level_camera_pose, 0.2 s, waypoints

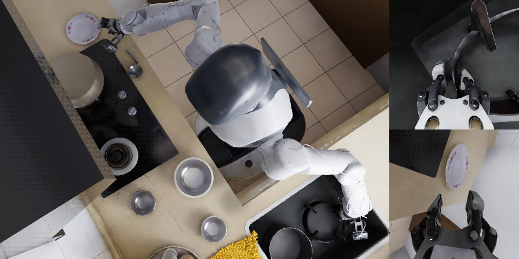R -446 1295 770, -77 58 25, -56 -81 17, 58. L 759 1539 -163, 18 91 -37, -98 13 -15, 14. Camera 1574, 0 98 20, 100 0 0
R389824442423558525444419517058 L690885209518591463402513485014

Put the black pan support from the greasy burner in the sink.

L690885209519591463402514485036
